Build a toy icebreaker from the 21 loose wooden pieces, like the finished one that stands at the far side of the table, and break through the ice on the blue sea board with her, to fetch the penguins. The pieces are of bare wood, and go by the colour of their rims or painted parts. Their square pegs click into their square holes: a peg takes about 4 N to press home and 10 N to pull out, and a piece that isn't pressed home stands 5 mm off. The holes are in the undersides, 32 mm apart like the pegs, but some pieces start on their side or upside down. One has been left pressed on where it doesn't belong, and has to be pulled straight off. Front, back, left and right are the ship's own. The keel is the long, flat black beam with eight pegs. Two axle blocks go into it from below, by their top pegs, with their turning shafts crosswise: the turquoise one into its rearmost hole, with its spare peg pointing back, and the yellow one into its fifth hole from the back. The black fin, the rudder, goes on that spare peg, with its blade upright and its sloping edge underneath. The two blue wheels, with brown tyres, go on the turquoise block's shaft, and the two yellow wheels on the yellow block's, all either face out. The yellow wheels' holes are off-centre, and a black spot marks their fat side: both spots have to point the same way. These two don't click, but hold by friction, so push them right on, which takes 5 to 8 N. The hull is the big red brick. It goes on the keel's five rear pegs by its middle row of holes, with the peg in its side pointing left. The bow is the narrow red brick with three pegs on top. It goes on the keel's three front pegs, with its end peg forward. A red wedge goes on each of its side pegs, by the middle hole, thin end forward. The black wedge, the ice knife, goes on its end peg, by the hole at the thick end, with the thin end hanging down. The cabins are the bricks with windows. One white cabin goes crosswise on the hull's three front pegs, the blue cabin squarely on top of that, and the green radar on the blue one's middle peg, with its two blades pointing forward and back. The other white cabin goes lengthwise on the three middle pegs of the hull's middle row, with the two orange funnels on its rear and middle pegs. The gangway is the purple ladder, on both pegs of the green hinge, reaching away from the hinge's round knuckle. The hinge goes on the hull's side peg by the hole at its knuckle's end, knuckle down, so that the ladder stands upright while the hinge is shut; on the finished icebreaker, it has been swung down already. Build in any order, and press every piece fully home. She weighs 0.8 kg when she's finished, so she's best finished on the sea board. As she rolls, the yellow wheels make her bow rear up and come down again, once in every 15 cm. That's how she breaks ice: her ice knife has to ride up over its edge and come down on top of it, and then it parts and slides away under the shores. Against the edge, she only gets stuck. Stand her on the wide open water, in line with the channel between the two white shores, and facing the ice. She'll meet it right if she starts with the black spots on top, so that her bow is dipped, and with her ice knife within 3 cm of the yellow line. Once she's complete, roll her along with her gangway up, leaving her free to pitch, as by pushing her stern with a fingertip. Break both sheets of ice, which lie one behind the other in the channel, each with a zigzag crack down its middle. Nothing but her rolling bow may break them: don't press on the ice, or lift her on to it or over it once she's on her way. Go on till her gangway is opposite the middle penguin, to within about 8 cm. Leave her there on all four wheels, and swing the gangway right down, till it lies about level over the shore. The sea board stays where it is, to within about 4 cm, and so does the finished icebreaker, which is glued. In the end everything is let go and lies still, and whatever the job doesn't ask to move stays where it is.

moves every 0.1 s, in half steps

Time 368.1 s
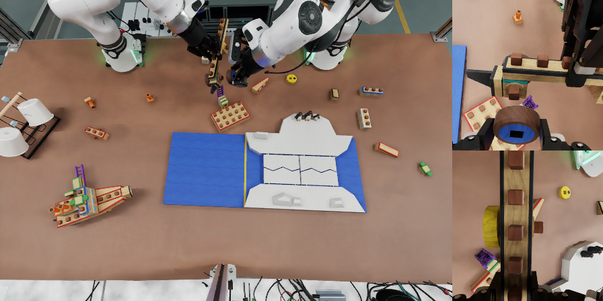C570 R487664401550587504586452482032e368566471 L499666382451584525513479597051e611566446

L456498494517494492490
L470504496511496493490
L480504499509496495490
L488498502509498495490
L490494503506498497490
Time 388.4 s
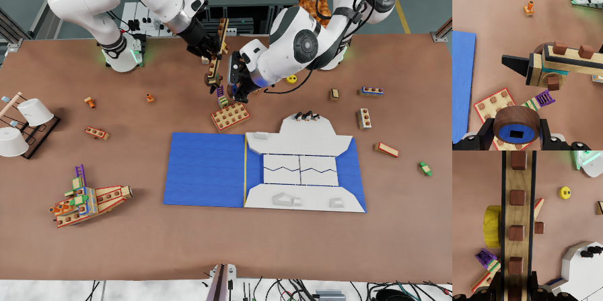C570 R487664401550587504586452482032e368566471 L501672372454584528510473596051e602569438

L497492504
L497494504
L497494504
L498496502
hold
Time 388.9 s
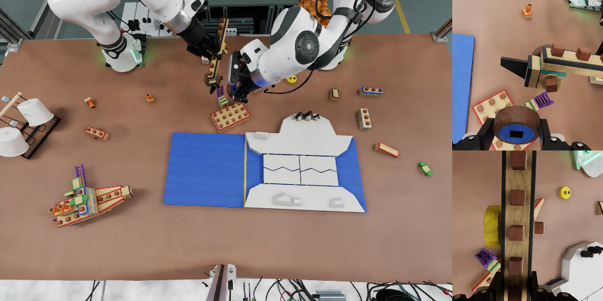C570 R487664401550587504586452482032e368566471 L501671372453583529510472595051e603569438

hold
hold
hold
hold
L497496508506496499490
L496492516512494498490
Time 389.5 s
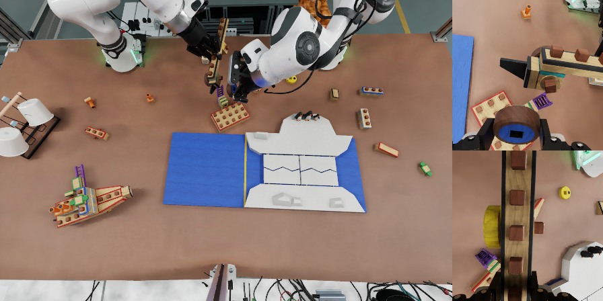C570 R487664401550587504586452482032e368566471 L500671373453583531510471595051e603569438

L491484523521488495490
L488480527527482492490
L484478526532480490490
L482478526534480488490
L481484524534480488490
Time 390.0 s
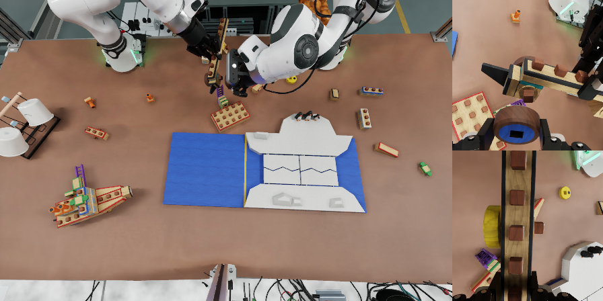C570 R487664401550587504586452482032e368566471 L498666379452578541502454589051e602569438

L479488521534480486490
L476500515526484489490
L475510509517488490490
L480512501509492493490
L486510500505494493490
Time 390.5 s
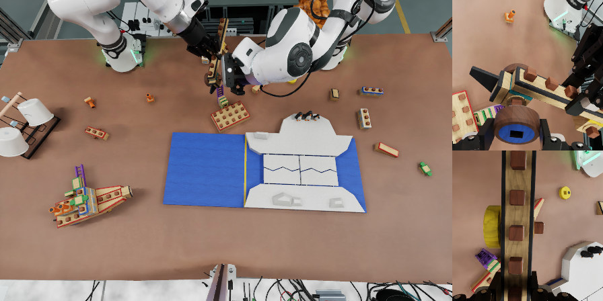C570 R487664401550587504586452482032e368566471 L495665382452574547495444583051e600571436

L490506499505496495490
L492504501503496494490
L492504499503496496490
L494504499503496496490
L494504499
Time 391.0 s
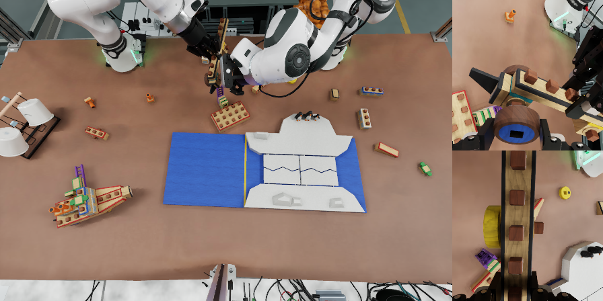C570 R487664401550587504586452482032e368566471 L495665382452574548494443582051e599571436

L496504497
L498504498
L501502496
L503502496
L503500496
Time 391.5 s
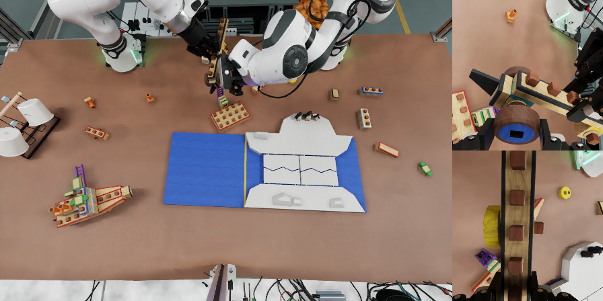C570 R487664401550587504586452482032e368566471 L494666382453574548492442581051e598571435

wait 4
L500502502
L498504502
L496506501
L494508501
L492508501
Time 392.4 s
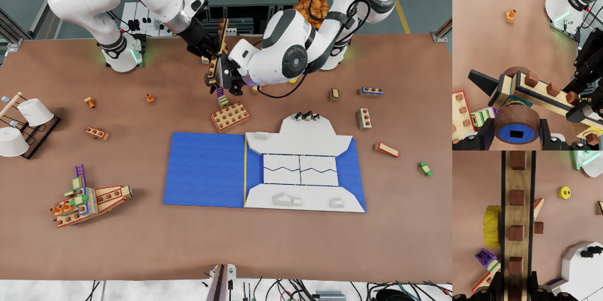C570 R487664401550587504586452482032e368566471 L494666383453574548493442581051e598571435

L488510500
L486510500
L484512500
L484510500
R502498498 L486508500
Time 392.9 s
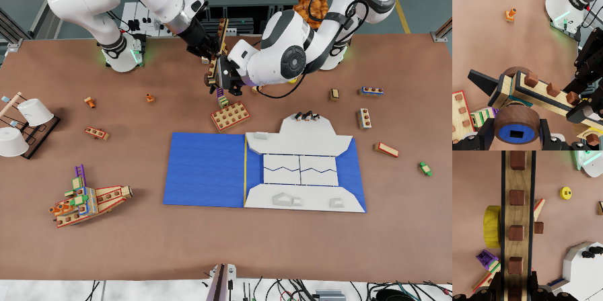C570 R486665402549587504586452481032e368566471 L493667383453574548493442581051e598572435

R504496499 L486508498
R504496499 L486506498
R504496499 L486506498
R504496499 L488506498
R506494499 L490504501
R508492499 L492502501
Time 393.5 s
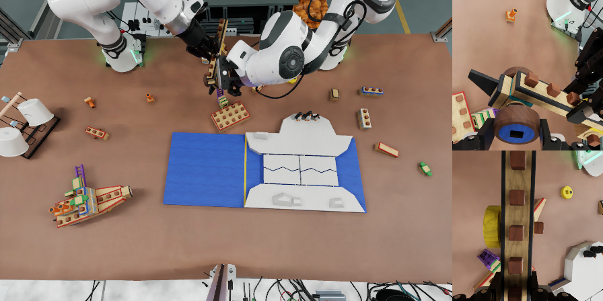C570 R486665401549587504586453481032e368566471 L493667383453574548492443582051e597572435

R508492499 L492502501
R508492499 L492502501
R508492499 L492502501
R508492499 L492502501
R508492499 L492502501
R508492499 L492502501
R508492499 L492502501
R508492499 L492502501
R508492499 L492502501
R508492499 L492502501
R508492499 L500498498
R508492499 L506494497
R508492499 L513492496
R508492499 L519488494
R508492499 L523486493
R508492499 L525486495
R506494501 L529484498
L532482502
L532482504
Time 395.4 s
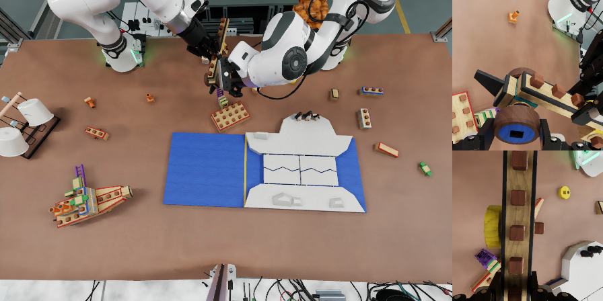C570 R487664401550587504585452481032e368566471 L493667381452574547492443582051e598572434

L530484504
L530486504
R500504502 L527488506
R498504502 L527488506
R498504502 L527488506
R498506502 L527488506
R496508501 L525492507
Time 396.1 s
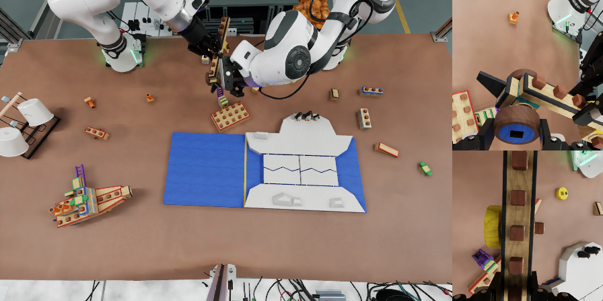C570 R488663401550586504585451482032e368566471 L494666381452574547492443582051e599571435

R492510499 L521494509
R486514496 L517498508
R485516494 L513500506
R485516494 L510500503
R485514492 L504500503
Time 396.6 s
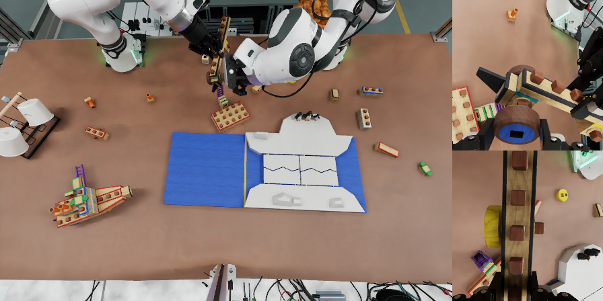C570 R488664402550586504585451482032e368566471 L497665382452574547492443582051e600570436

R487510492
R489504492
R494500497
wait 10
L508506503
L517512508
L525516511
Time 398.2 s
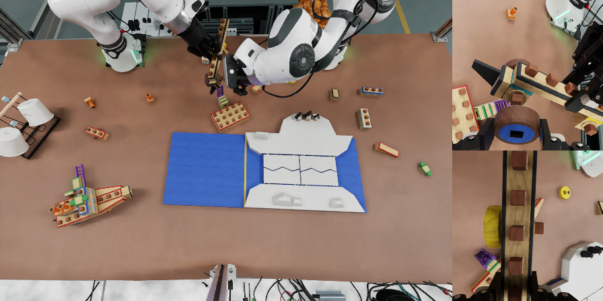C570 R487664401550587504586452482032e368566471 L498666382453574548493443582051e601570436

L530520514
L527514512
L519508507
L514502502
L510502499
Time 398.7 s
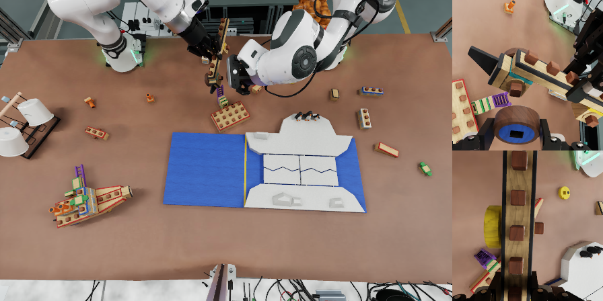C570 R487664401550587504586452482032e368566471 L500667384454574549493442581051e602570437

L508502497
L508504497
L506504497
L504502497
hold
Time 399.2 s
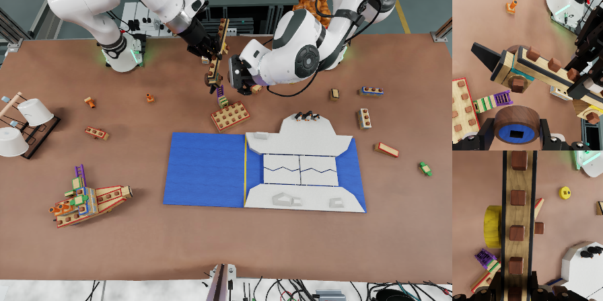C570 R487665401550587504586452482032e368566471 L501668384453574548492443582051e603569437

hold
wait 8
L488496496
L481492491
L467488488
L454484482
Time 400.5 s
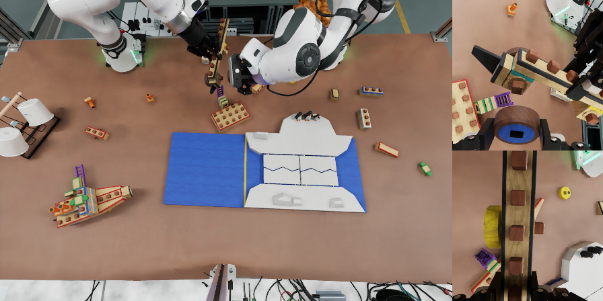C570 R487664401550587504586452482032e368566471 L501666383452574547493444582051e603569438

L451492485
L453502490
L463510493
L469512492
L473510490
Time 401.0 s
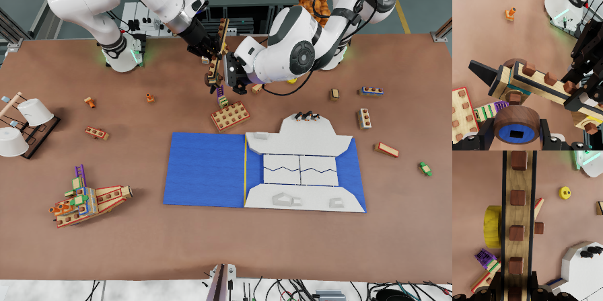C570 R487664401550587504586452482032e368566471 L497665383452574547494444583051e601570437

L477506491
L477504493
L477504493
L478504495
L484504498
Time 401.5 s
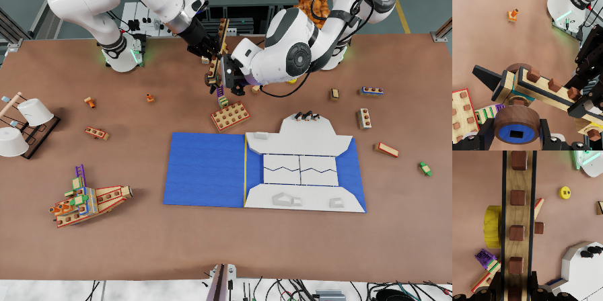C570 R487664401550587504586452482032e368566471 L495666382453575547492444582051e600571436

L490502501
hold
L502494502
L506494503
L506494503
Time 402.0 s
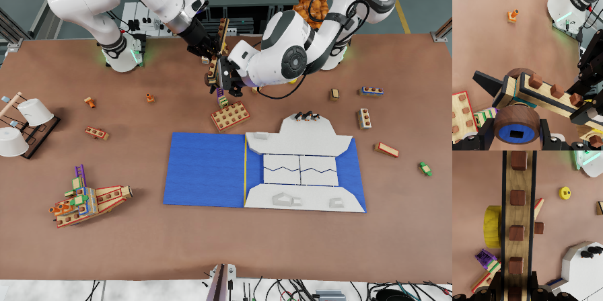C570 R487664402550587504586452482032e368566471 L493667382453574547492443582051e598572435

L506496501
L506496501
L506496501
L506496501
L506496501
L506496501
L504496503
L504496503
L504498503
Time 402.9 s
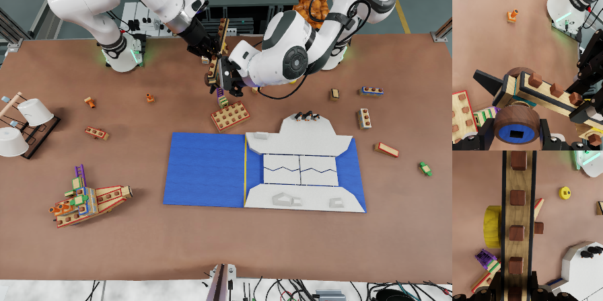C570 R487664402550587504586452482032e368566471 L494666381453574548492443582051e598571435

L504498503
L504500503
L504502503
L504504503
L504504503
L501504504
L497504506
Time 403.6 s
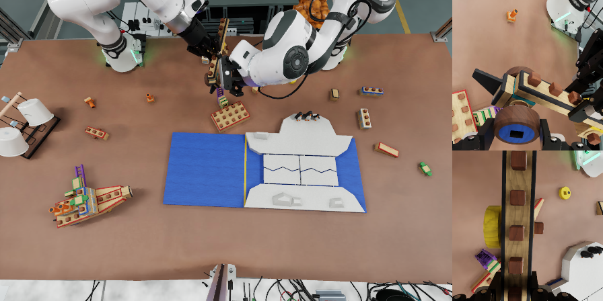C570 R487664402550587504586452482032e368566471 L494666382453574548492442581051e598571435

L495504505
L491506505
L487506504
L483506506
L481508506
L479510505
L481510504
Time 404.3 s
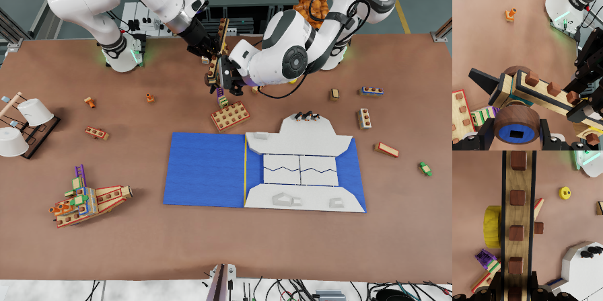C570 R487664402550587504586452482032e368566471 L494666383453574548492442581051e598571435

L482510502
L484510500
L484510498
L484510498
L484510498
L484508498
L486506498
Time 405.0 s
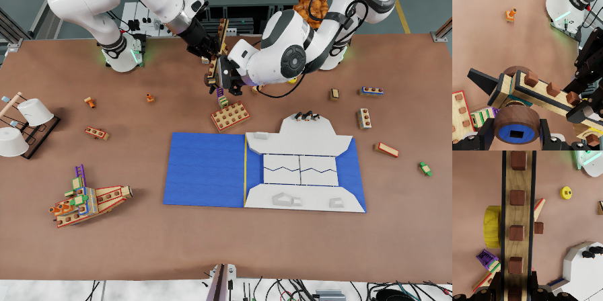C570 R486665402549587504586452481032e368566471 L493667383453574548492443582051e598571435

R502496498 L488504496
R504494497 L488504496
R506492497 L490502497
R506492497 L490502497
R506492497 L492502497
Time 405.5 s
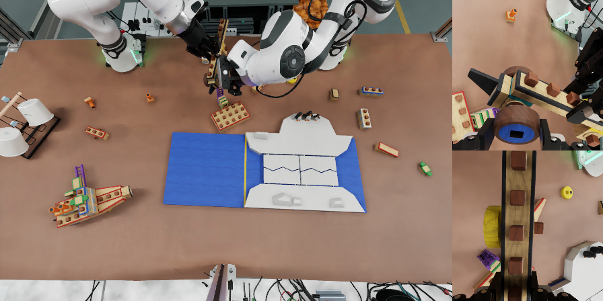C570 R486665402549587504586453481032e368566471 L493668383453574547492443582051e598571435

R506492497 L492500497
R506492497 L492502499
R506492497 L494500501
R507492495 L494500501
R507492495 L494500501
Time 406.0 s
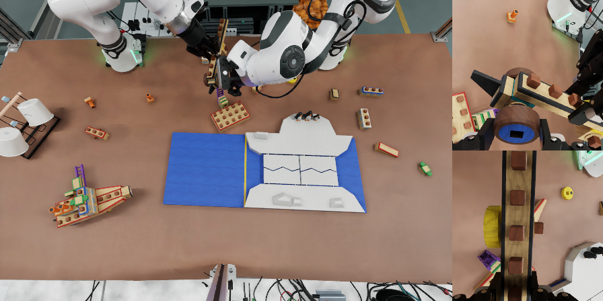C570 R486665402549587504586453481032e368566471 L492668383452574547492443582051e598572435

R507492495 L494500501
R507492495 L494500501
R507492495 L494500501
R507492495 L494500501
R507492495 L496500501
R507492495 L496500501
R507490495 L496500501
R507492495 L502496500
R507492495 L510492497
R507492495 L515490496
R507492495 L521488495
R507492495 L527486495
R508492497 L529486496
R508494497 L533484496
R508496499 L537482497
R506498501 L537482497
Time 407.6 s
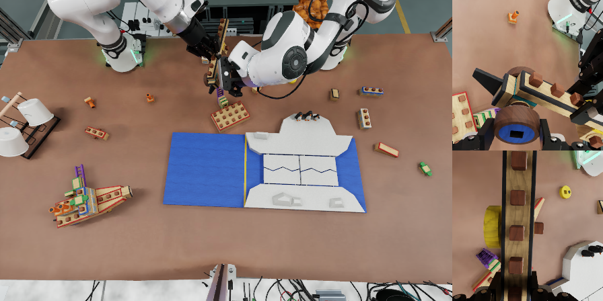C570 R486664401549587504586452481032e368566472 L493667382452574547492443582051e598572435

R504500501 L533484498
R502504502 L530486500
R502506502 L530486504
R500506502 L528486504
R500506502 L528486504
R499506504 L528488504
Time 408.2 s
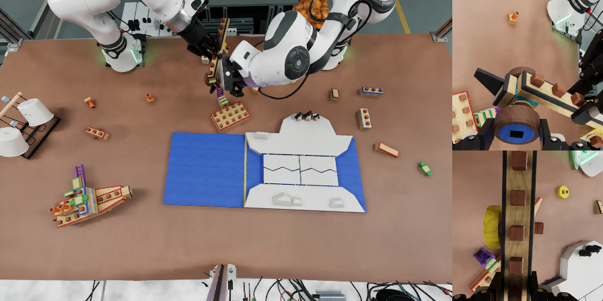C570 R487663401550586503585451482032e368566472 L494666381452574547492442581051e599571435

R497508504 L526490503
R494512503 L524496505
R490514499 L520500505
R488516496 L518502504
R489514494 L512502504
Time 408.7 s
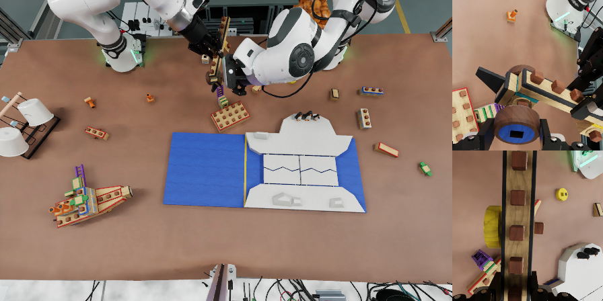C570 R488663402550586504585451483032e368566471 L497665381452574547492443582051e600570436

R489512494 L506502501
R491508495
R493504495
R494500497
hold
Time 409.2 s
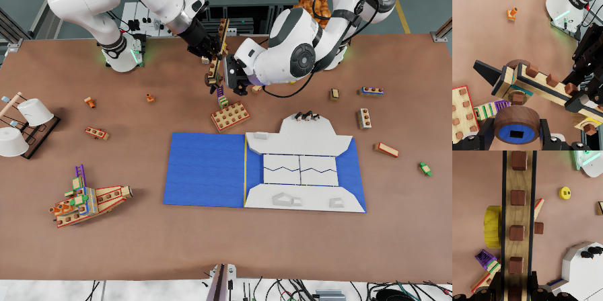C570 R487665401550587504586452481032e368566471 L497665382453574548492443582051e601570436

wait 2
L508506503
L517514508
L524518513
L528518514
L521510511
L511504506
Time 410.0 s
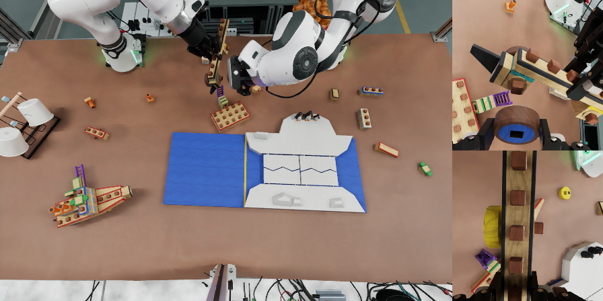C570 R487665401550587504586452482032e368566471 L501668384454574549493442581051e602570437

L504500501
hold
L499502496
L499502496
hold
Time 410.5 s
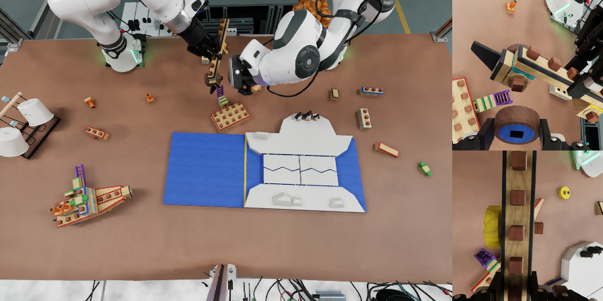C570 R487664401550587504586452482032e368566471 L502668384453574548493442581051e603569437

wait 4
L498500502
hold
L488496498
L481490493
L465486487
